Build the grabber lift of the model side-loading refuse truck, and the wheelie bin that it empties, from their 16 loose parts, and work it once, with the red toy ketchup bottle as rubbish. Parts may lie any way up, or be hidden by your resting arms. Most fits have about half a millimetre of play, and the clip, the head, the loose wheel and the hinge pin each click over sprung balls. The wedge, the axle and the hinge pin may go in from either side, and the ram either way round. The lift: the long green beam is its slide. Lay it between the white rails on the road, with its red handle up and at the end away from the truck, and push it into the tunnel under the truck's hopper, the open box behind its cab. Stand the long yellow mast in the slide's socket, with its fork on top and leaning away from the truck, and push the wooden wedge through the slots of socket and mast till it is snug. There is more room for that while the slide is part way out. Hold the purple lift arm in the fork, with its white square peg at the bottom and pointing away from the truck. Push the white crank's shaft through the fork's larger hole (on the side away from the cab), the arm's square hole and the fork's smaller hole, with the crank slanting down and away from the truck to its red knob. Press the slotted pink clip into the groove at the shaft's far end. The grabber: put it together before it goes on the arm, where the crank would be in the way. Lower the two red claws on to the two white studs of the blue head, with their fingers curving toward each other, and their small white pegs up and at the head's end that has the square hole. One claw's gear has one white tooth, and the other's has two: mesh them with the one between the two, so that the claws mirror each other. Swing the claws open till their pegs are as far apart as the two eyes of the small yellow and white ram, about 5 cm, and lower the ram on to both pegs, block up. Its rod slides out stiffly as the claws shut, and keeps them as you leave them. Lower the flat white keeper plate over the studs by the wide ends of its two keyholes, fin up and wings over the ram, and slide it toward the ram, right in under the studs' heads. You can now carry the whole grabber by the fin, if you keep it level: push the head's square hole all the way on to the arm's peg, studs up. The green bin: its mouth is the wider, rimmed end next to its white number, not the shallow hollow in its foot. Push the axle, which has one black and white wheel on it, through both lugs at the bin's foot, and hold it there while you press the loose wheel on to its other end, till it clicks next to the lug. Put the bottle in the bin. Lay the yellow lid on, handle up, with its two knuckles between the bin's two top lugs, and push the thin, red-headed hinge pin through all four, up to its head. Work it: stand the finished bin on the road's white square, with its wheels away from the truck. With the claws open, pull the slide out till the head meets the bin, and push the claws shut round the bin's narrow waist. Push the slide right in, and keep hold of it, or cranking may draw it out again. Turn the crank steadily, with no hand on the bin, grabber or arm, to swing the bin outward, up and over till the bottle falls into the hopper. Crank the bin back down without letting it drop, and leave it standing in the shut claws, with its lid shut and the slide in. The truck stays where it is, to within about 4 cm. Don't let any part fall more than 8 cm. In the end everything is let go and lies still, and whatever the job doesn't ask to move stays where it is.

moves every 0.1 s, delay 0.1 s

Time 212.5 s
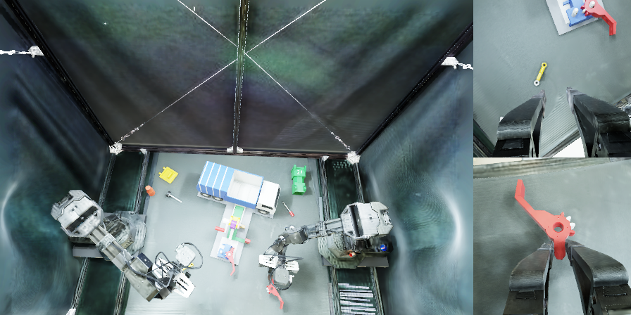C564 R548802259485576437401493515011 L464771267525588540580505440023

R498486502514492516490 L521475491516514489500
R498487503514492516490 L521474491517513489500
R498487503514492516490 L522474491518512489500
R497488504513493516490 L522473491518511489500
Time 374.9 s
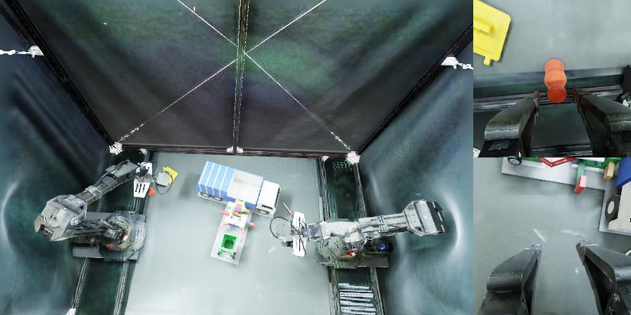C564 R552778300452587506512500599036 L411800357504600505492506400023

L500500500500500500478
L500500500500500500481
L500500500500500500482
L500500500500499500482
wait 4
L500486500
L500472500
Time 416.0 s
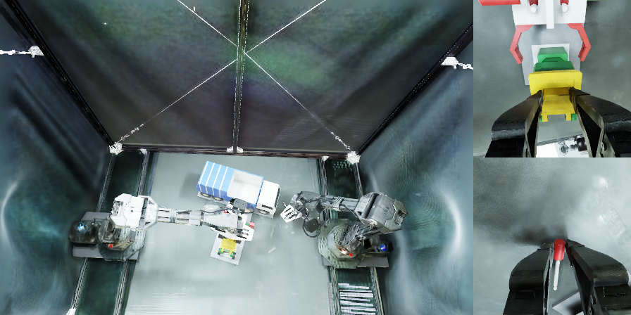C564 R576816331503600497414501449011 L503784298494600503596506472030

R503501502
R503501502
R503501502
R503501502
R503501502
R503501502
R503501502
R503501502
R503501502
R503501502
R503494501
R502486501
R500480500
R495476502501501502500
R493481504502500503500
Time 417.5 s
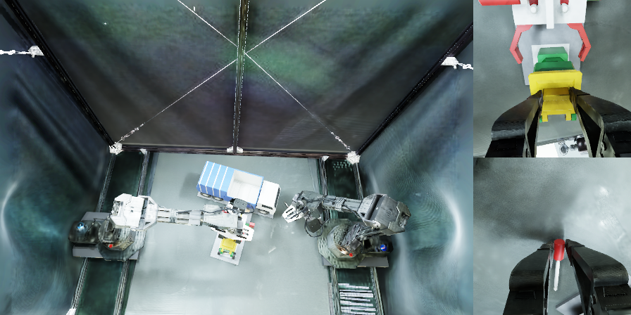C564 R579812330507600495414503449011 L503784298494600503596506472030

R493488504502500503500
R493492504502501503500
R492493505502501503500
R492494504501501503500
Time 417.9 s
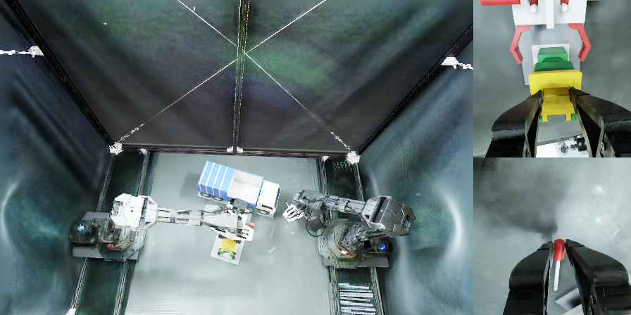C564 R578810330506600496414503449011 L503784298494600503596506472030

R495496503
R497497502
R499498501
R499499501
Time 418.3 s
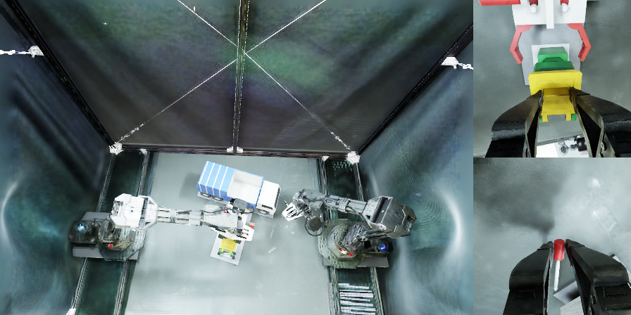C564 R577809331504600497414502449011 L503784298494600503596506472030

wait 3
R500490500
R500480500
R500462499
R500450498500499500500
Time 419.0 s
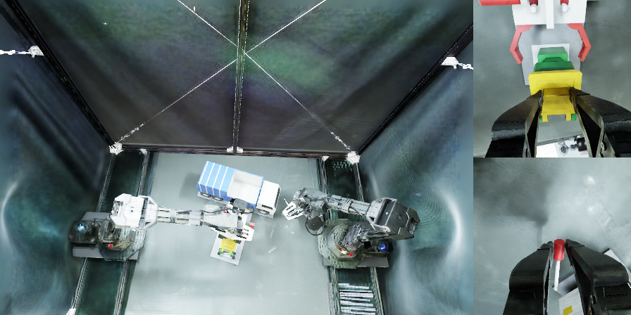C564 R577803331504600497414501449011 L503784298494600503596506472030

R492449485500494500500
R483453473500490500500
R478466465500487499500
R478477465500488499500
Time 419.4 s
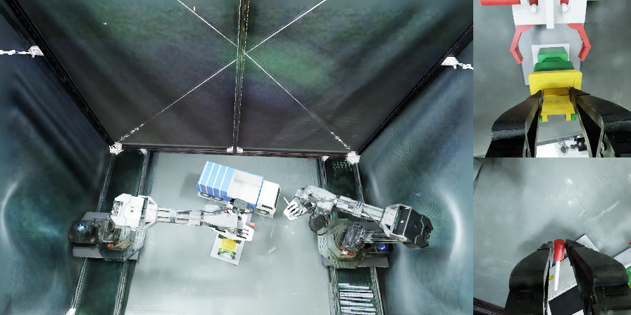C564 R572786324504600497419501441011 L503784298494600503596506472030

R479484468501490500500
R479488468501490500500
R478491466500489499500
R478493466500490499500
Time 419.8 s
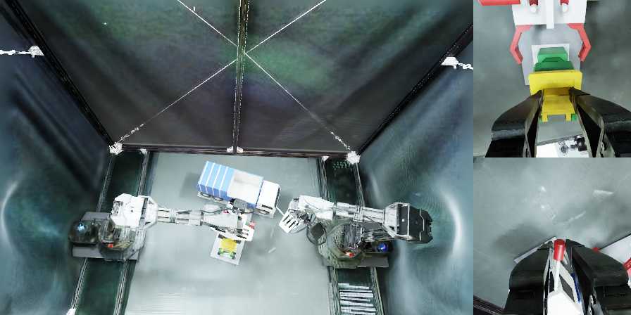C564 R564781313503600498427501432011 L503784298494600503596506472030

R478496465500490499500
R477498465500490499500
R477500465500490499500
R478504465501490499500
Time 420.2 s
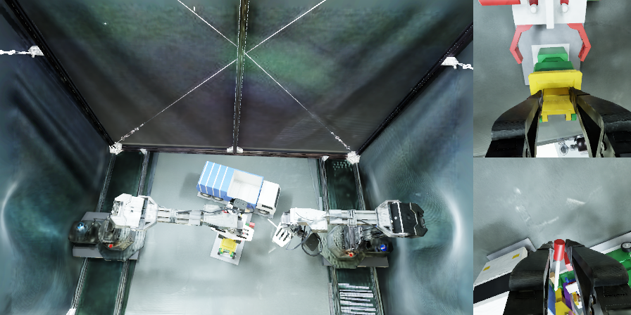C564 R556779302504600499436501423011 L503784298494600503596506472030

R477507464501490500500
R478509465500490500500
R480518470500491500500
R483527473500492500500
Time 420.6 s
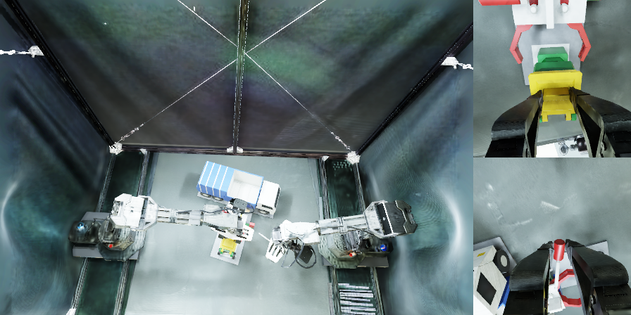C564 R549783291504600500445502416011 L503784298494600503596506472030

R486530477501493500500
R491534486501496500500
R496539493
R501541498
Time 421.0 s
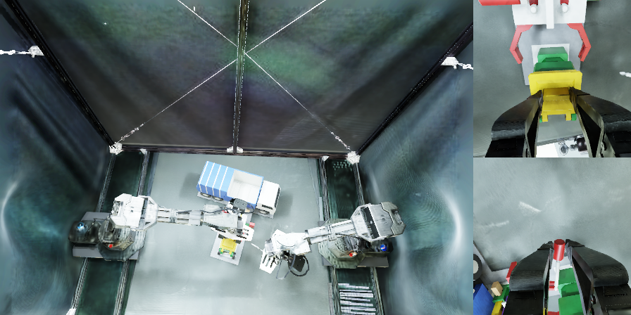C564 R544793286502600500450501413011 L503784298494600503596506472030

R504531499
R505525499
R506525499
R506524499
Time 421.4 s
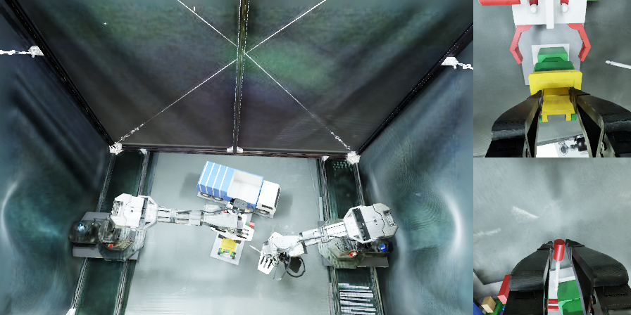C564 R544802286502600500450501414011 L503784298494600503596506472030

R506521499
R506518499
R507516499
R506514499
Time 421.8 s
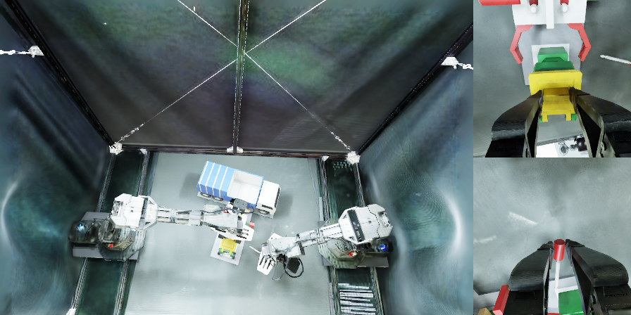C564 R544807286502600500449501414011 L503784298494600503596506472030

R506514499
R506513499
R507513499
R507510499
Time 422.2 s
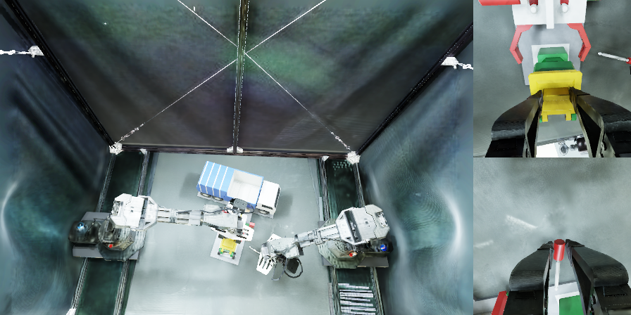C564 R544810286502600500449501414011 L503784298494600503596506472030

R507507499
R507506499
R507505499
R507505499
R507505499
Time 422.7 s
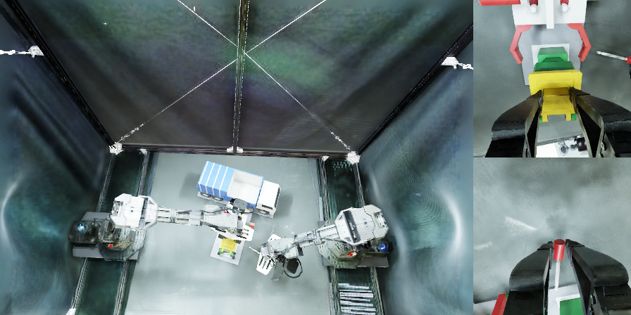C564 R544811286503600500449502414011 L503784298494600503596506472030

R505504499
R502502499
hold
hold
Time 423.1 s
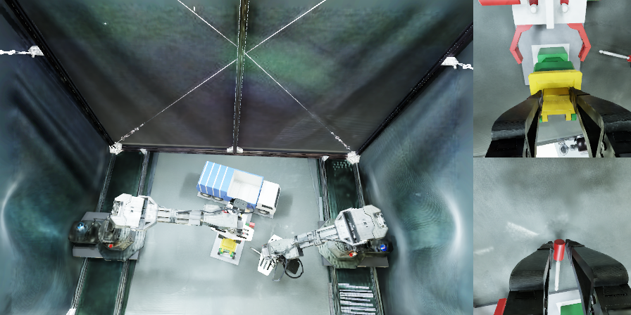C564 R545812286504600501450502413011 L503784298494600503596506472030

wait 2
R500501500
R500502500500501501500
R501502500
R500501500
R500503500
R500505500
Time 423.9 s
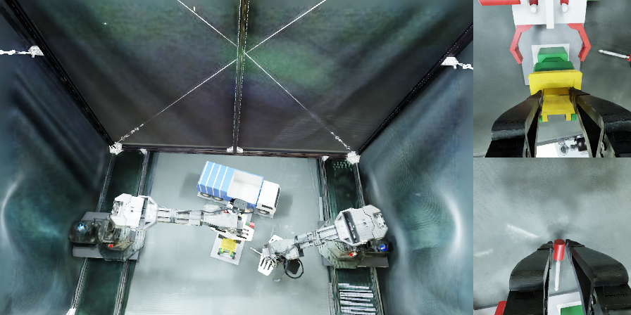C564 R546812286503600500450502414011 L503784298494600503596506472030

R500507500
R500507500
R501508500
R500508500
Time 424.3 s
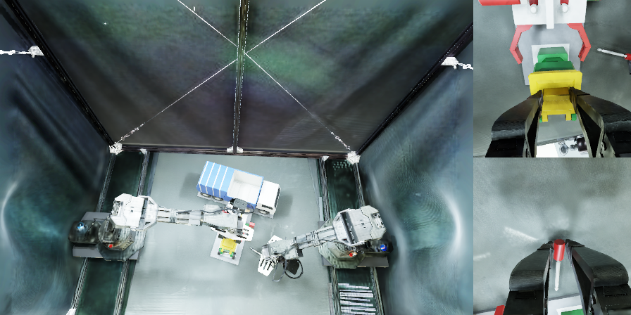C564 R546815286503600500450502414011 L503784298494600503596506472030

R500507500
R500505500
R500502500
hold
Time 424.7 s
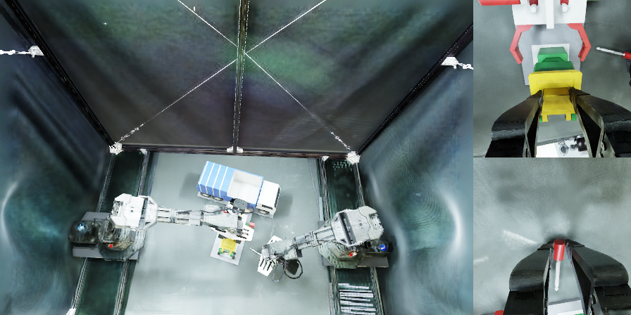C564 R546816286503600500450502414011 L503784298494600503596506472030

R500502500
R500502500
R500502500
R500502501
R500502501
R500502500
R500502500
R500502501
R501502500
R500502500
R500502501
R500502500
R501502500
R500502501501500500522
R500502500500500500522
R500502499500501500514
R500500500
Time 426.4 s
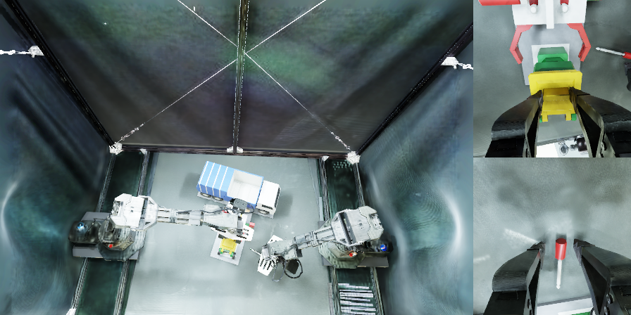C564 R546816286503600501450503414031 L503784298494600503596506472030

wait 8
R501493500
R501486500
R500474500
R497464500
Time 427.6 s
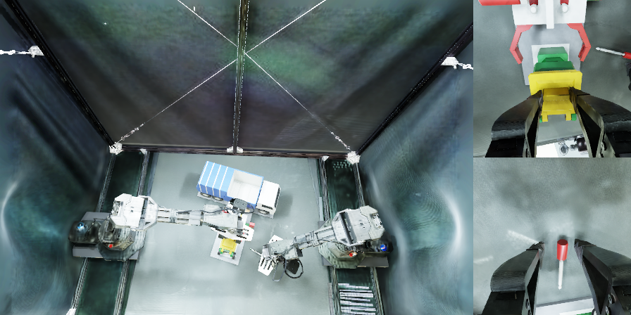C564 R547814287505600501450504414032 L503784298494600503596506472030

R496468498503501508500
R497475497506502514500
R500486495508502518500
R503494495509502518500
